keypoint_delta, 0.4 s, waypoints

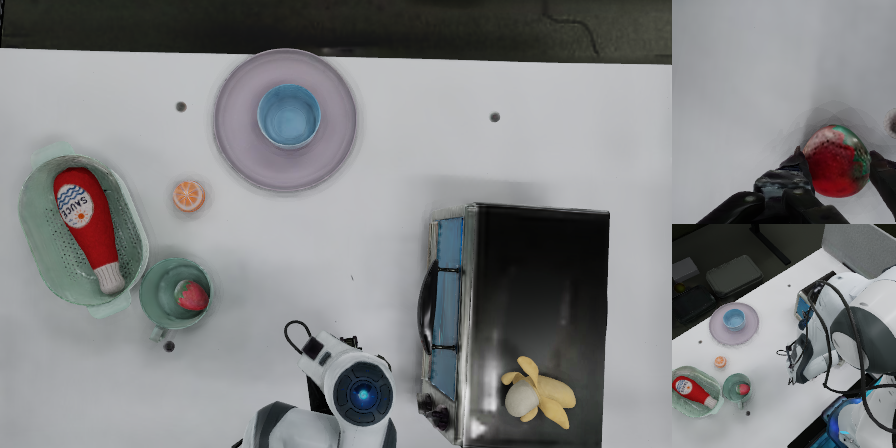R 56 1038 -223, -1 99 -13, -14 13 98, 38. Camera 1061, 3 100 5, 100 -3 0

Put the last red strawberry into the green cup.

R478461514495505539506495464
